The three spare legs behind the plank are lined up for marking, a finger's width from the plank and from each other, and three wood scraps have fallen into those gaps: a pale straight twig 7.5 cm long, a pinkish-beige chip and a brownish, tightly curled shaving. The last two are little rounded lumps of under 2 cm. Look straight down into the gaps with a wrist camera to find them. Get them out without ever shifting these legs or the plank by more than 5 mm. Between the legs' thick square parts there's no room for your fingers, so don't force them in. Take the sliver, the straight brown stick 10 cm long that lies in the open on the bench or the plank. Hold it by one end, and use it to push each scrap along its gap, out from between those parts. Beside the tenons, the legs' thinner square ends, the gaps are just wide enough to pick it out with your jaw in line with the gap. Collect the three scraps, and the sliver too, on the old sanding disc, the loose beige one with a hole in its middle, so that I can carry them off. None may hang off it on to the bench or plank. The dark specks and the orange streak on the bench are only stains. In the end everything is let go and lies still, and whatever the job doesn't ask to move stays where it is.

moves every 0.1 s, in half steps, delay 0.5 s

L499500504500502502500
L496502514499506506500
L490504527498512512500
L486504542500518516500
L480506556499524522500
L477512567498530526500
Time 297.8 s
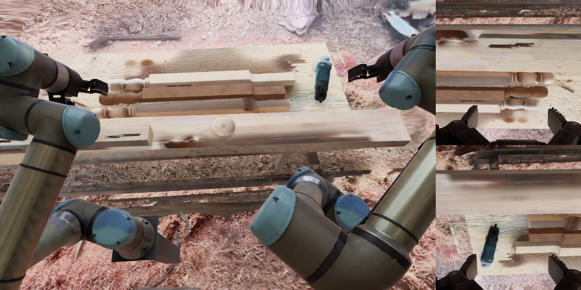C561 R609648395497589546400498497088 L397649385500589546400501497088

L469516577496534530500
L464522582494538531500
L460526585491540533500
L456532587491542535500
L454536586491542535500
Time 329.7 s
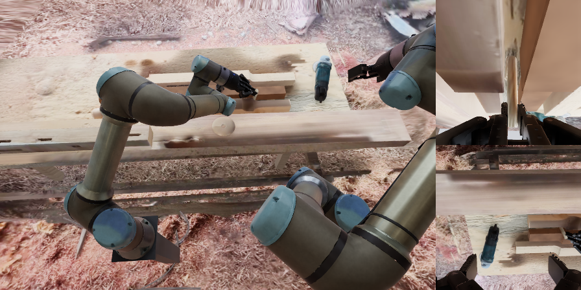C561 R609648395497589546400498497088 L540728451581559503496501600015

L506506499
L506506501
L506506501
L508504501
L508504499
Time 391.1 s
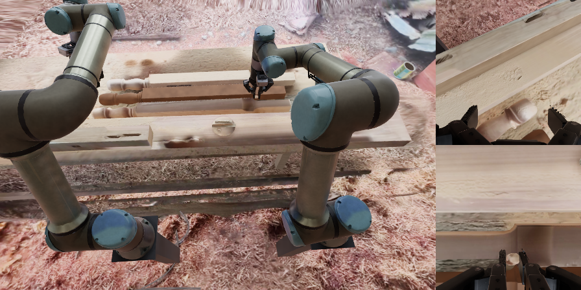C561 R532723437501600493400501496018 L362690430480590462412500547088

R488498482
hold
hold
hold
R500512500
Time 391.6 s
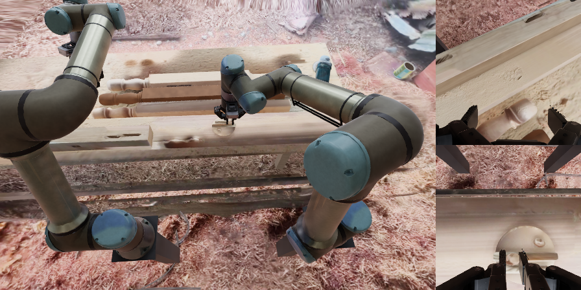C561 R505718402498600498400498496018 L362690430480590462412500547088

R500526500
R500536500
R500528500
R500526500
R500528500
R500528498
R502522498
R502516498
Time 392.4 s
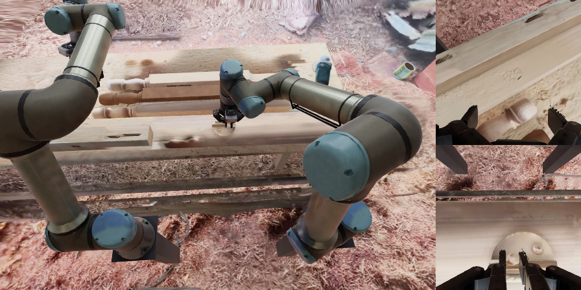C561 R505722401498600498400498496018 L362690430480590462412500547088

R500514500
R500510500
R500506500500500500514
R500504500500500500511
R500502500500500500511
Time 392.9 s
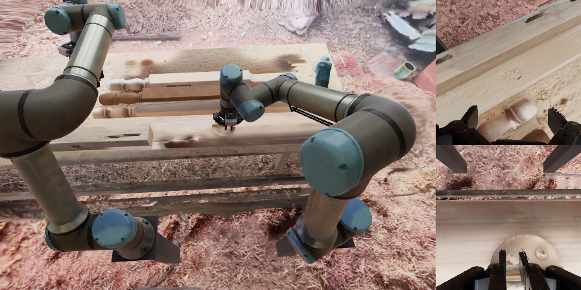C561 R505726401498600498400498496018 L362690430480590462412500547088

R500502500500500500505
R500490500
R500478500
R500466500
R500464500
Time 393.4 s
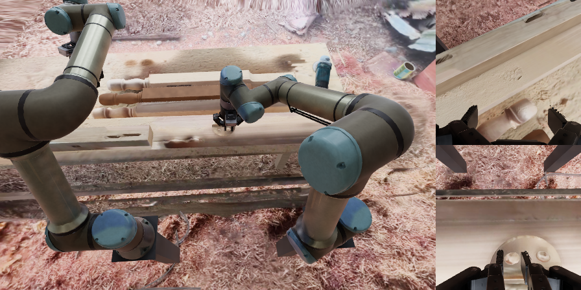C561 R505728401498600499400498496027 L362690430480590462412500547088

R500466500500500500540
R500466500500500500540
R500476502500500500540
R500488500500500500540
R500498500500500500534
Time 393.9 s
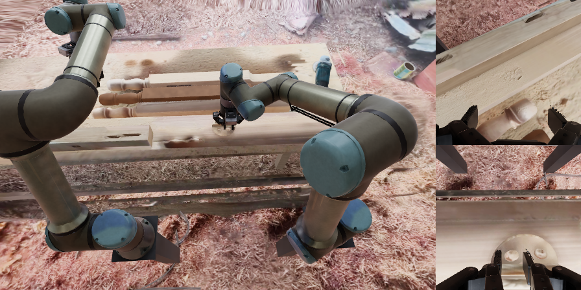C561 R505724401498600498400498496029 L362690430480590462412500547088

R500498500500500500522
R500498500500500500510
hold
hold
R498466514
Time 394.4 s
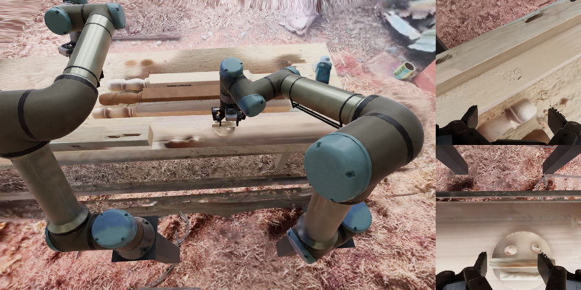C561 R505719401498600498400498496072 L362690430480590462412500547088

R495392538
R497322552
R502330543
R505410519
R503476505
hold
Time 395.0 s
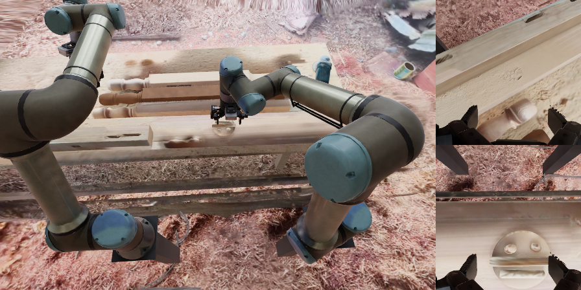C561 R504715402498600498400498496088 L362690430480590462412500547088

hold
hold
hold
hold
hold
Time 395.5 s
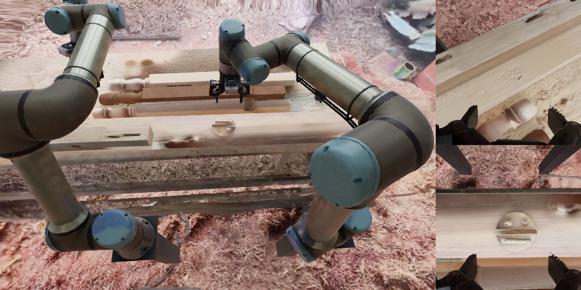C561 R505691408498600498400498496088 L362690430480590462412500547088

hold
hold
hold
hold
hold
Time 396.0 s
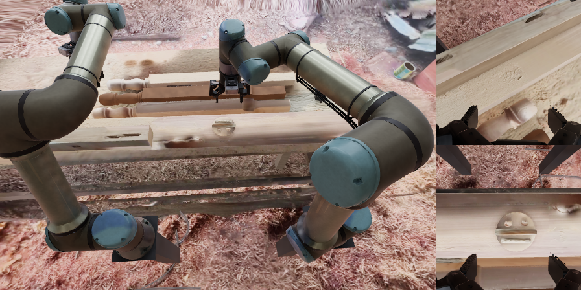C561 R505691408498600498400498496088 L362690430480590462412500547088

hold
hold
hold
hold
hold
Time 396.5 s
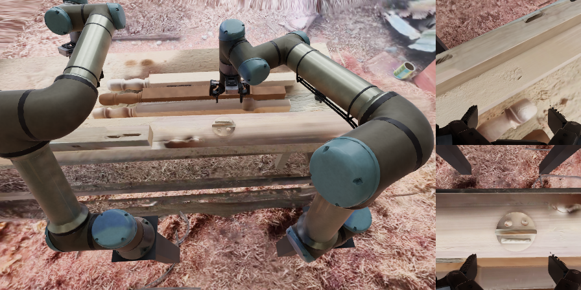C561 R505691408498600498400498496088 L362690430480590462412500547088

done
